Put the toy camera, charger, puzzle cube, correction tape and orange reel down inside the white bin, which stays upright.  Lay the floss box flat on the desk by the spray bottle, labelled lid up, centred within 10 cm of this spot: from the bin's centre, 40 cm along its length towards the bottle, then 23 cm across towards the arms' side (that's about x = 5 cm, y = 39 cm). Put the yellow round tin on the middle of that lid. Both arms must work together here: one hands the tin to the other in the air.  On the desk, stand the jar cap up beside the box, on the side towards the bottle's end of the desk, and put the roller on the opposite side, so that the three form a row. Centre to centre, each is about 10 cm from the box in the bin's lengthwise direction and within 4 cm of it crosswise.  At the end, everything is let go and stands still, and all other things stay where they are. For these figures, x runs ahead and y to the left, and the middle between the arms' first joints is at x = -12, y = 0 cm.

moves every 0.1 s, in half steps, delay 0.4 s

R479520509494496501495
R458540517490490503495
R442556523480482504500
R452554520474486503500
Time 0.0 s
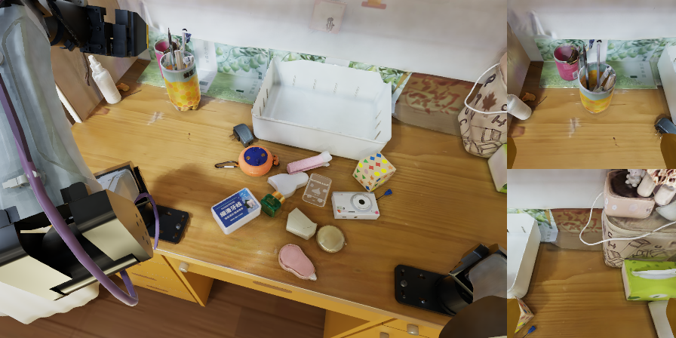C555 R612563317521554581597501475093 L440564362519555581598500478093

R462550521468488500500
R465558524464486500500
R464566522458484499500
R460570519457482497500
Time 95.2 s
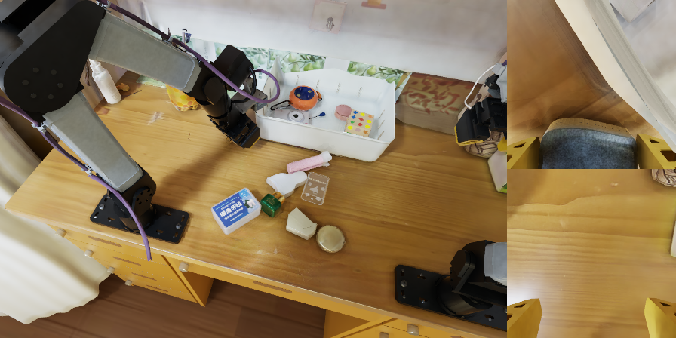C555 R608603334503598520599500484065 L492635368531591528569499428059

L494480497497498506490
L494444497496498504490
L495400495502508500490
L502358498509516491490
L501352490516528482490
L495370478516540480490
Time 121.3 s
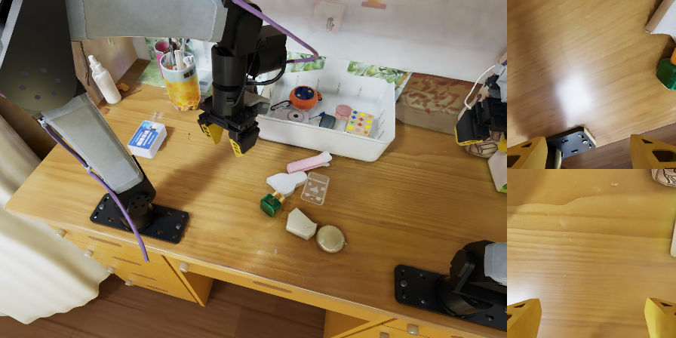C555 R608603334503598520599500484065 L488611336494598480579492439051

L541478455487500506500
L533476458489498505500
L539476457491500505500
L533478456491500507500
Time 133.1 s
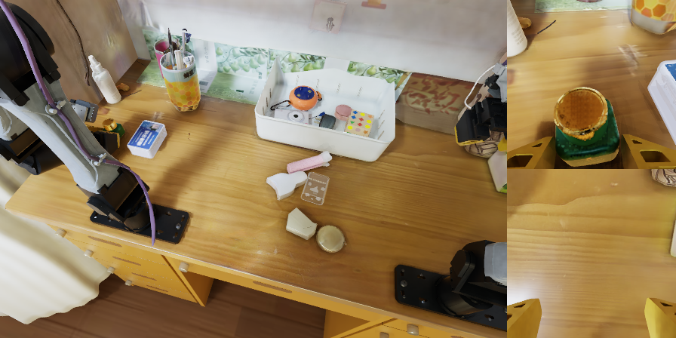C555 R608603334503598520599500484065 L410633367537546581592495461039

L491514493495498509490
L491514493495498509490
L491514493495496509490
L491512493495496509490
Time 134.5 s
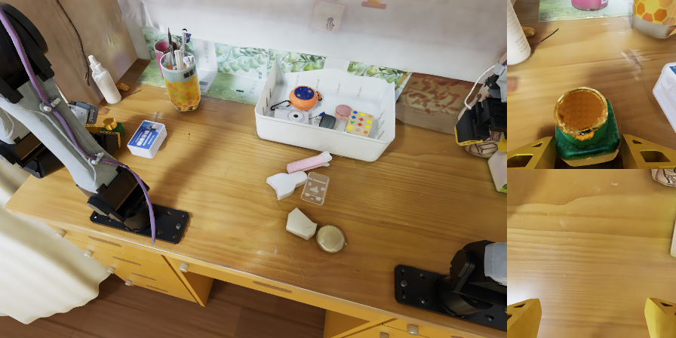C555 R608603334503598520599500484065 L409634368537541583592498460039

L491512493493496507490
L493512493493496507518
L493510493493498505518
L493510493493498505516
L492498499
L494492501
L494490503
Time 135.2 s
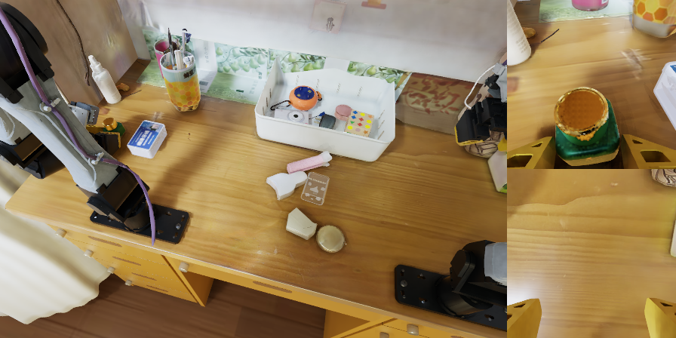C555 R608603334503598520599500484065 L409635368536543583592499460048

L496456502
L498422500
L518382498502504498500
L538358496499510494500
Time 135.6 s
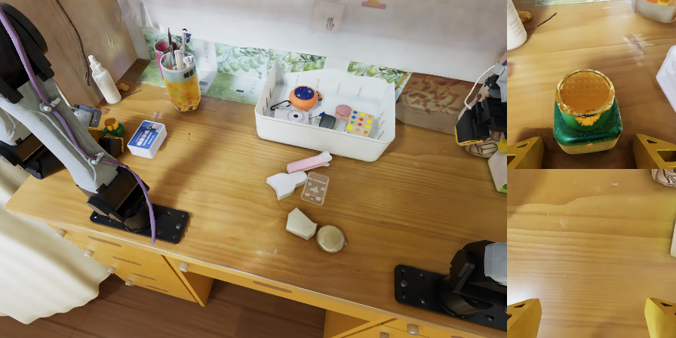C555 R608603334503598520599500484065 L409636367535546581592499461056

L579368485490522487500
L620390476484530480500
L635424470481532476500
L629444469481528478500
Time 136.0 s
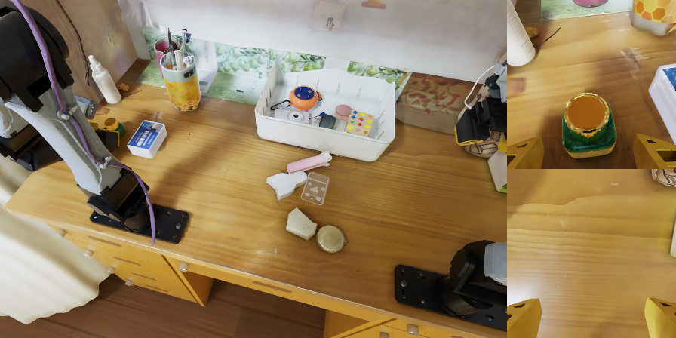C555 R608603334503598520599500484065 L409627367533548581592502461056

L613454470484526484500
L582464478488518487500
L580472478488514485500
L586480476486514486500
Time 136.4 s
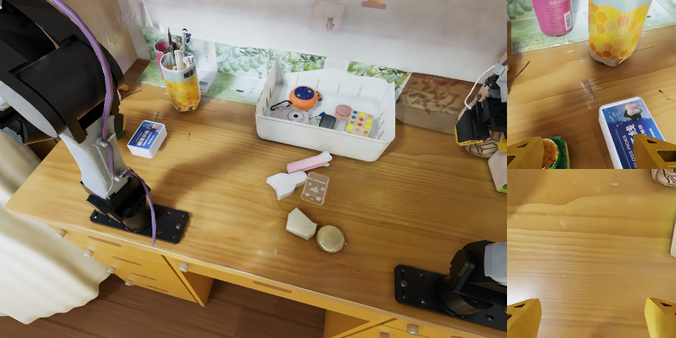C555 R608603334503598520599500484065 L422613364545552573586497449056

L602482474486518486500
L580484476488512485500
L576486477484510486500
L580490478482512486500
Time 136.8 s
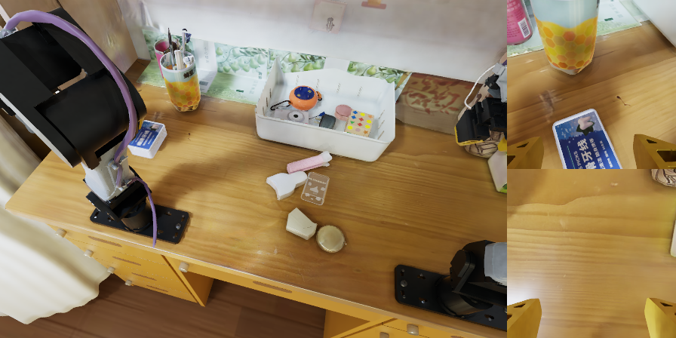C555 R608603334503598520599500484065 L435610362554555564579492440056

L598490474482518488500
L567490486489510491500
L560488493491506493500
L564488496491506495500
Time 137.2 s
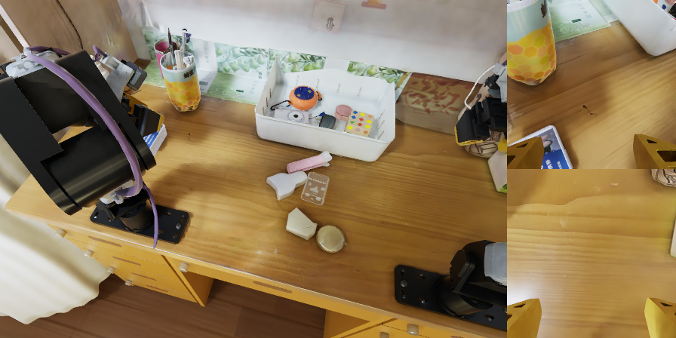C555 R608603334503598520599500484065 L447609359561558554572487432056

L583488490491514495500
L560486499497506494500
L555484506495502495500
L563484507496504496500
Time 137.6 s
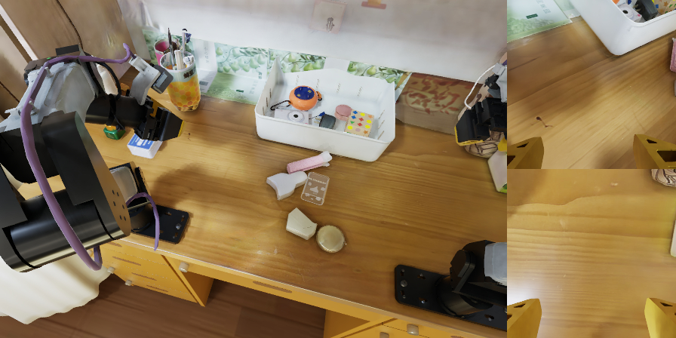C555 R608603334503598520599500484065 L461609354568561541564478426056

L585482500496514496500
L563482509499506494500
L560482515499504494500
L570480514499506494500
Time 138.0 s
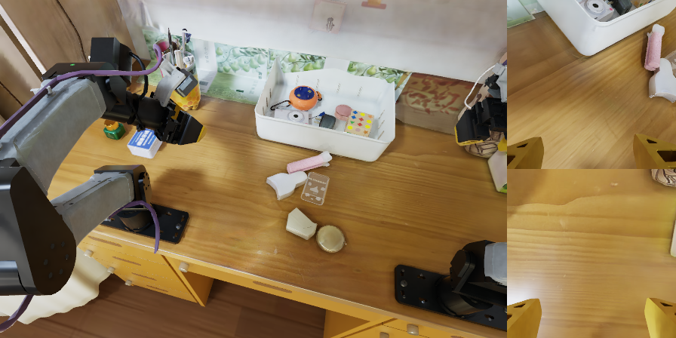C555 R608603334503598520599500484065 L472610350571563530556473422056

L591478503499516494500
L572470512505510491500
L575458519509508489500
L587450520511510487500
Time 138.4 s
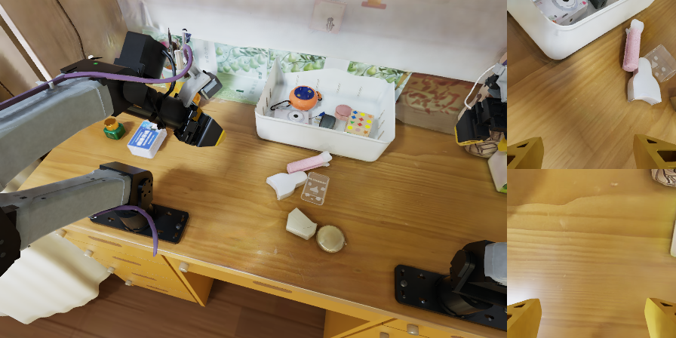C555 R608603334503598520599500484065 L482611347572566518550468419056

L606448514508518485500
L587448518510512483500
L585452520512506482500
L585452518514504480500
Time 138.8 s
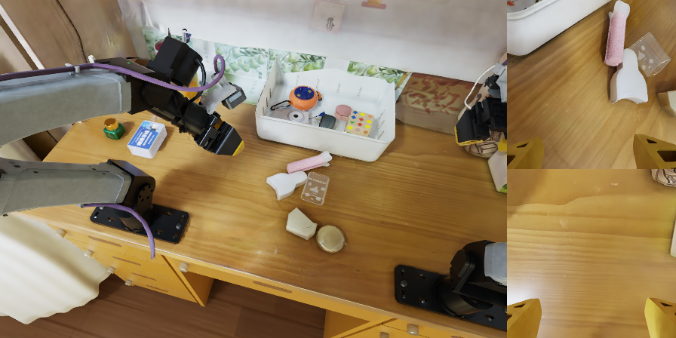C555 R608603334503598520599500484065 L492615344570571505544462419056

L588456514512506482500
L581454517512504480500
L573452520514502480500
L563456521514502478500
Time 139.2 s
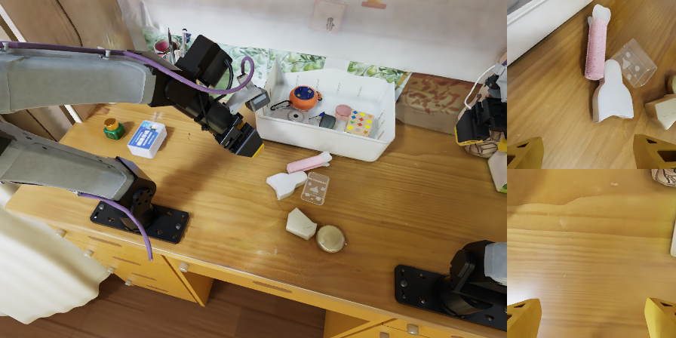C555 R608603334503598520599500484065 L502616342569572497538460417056

L555460520514500480500
L549464520514500480500
L547466519514502480500
L544468517512502480500
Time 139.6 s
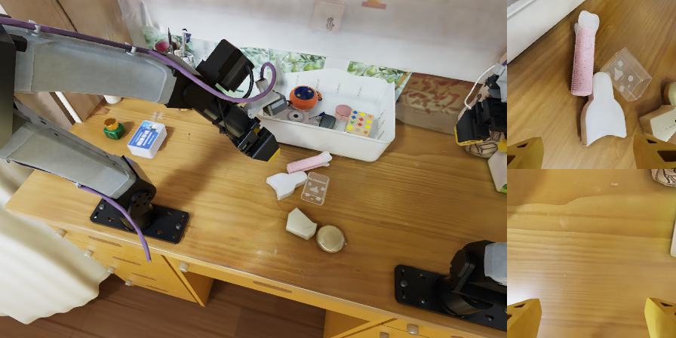C555 R608603334503598520599500484065 L509618341569573495536459416056

L542472513510502483500
L540474511510502483500
L535472510510502485500
L529470511510502485500
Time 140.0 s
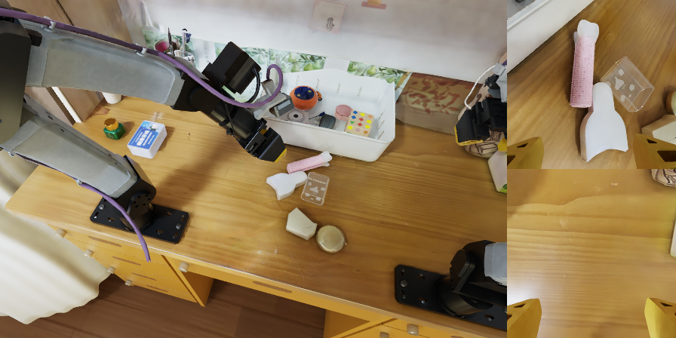C555 R608603334503598520599500484065 L512619342569572496536460416056

L527470509510502485500
L525470507508502485500
L525470507508504485500
L523472505509504487500
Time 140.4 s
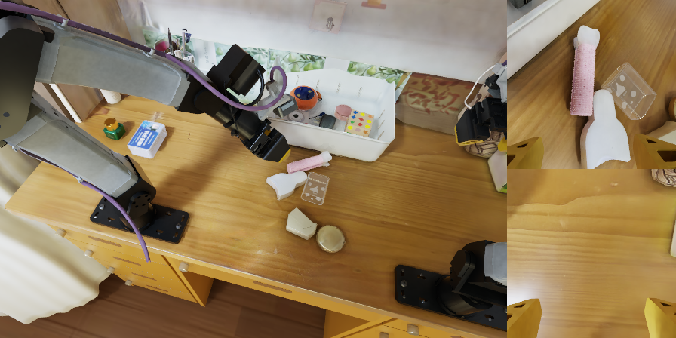C555 R608603334503598520599500484065 L514619342570571497536460416056

L523472505509504487500
L523472505509504487500
L523472505507504487500
L523472505509504487500
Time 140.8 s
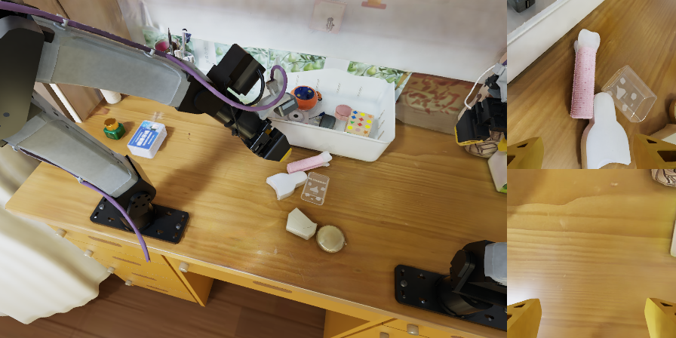C555 R608603334503598520599500484065 L515619343571571497536461416056

L521474506507504487500
L519474504507504489500
L519476504505504489500
L519476504505502489500
L519476504505502489500
L519476504505504489500
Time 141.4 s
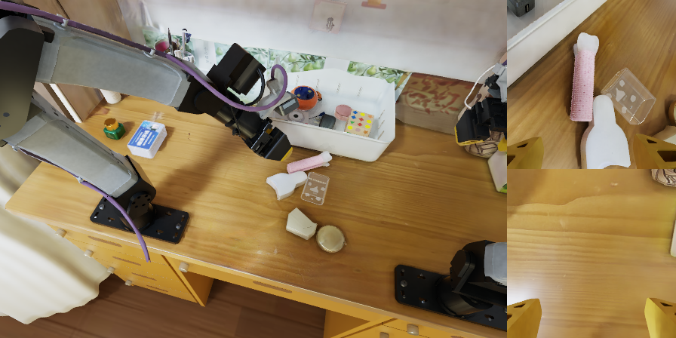C555 R608603334503598520599500484065 L515619343571570498536461415056

L517476504505504489500
L517476504505504489500
L516476502505504489500
L517476504505502489500
L517476504505502489500
L517476504505504489500
L517476504505504489500
L516476502505504489500
L516476502505502489500
L531490504509502489485
L543504505512500486485
L555518506516498486492
L555522508518494486500
L548502514516494484500
L545494519514494482500
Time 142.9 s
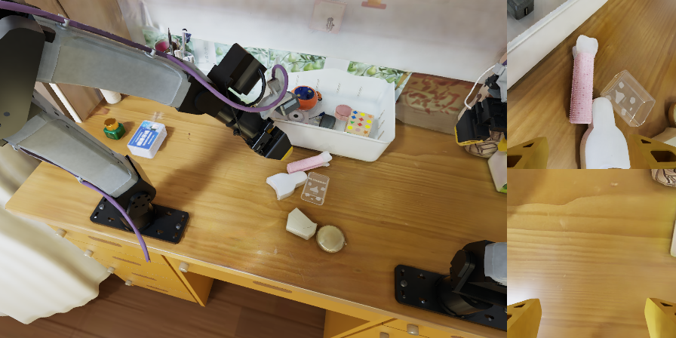C555 R608603334503598520599500484065 L517619343572569498535462415046

L541492521512496482500
L536502514509498487500
L531502508507498489500
L527498507507498487500
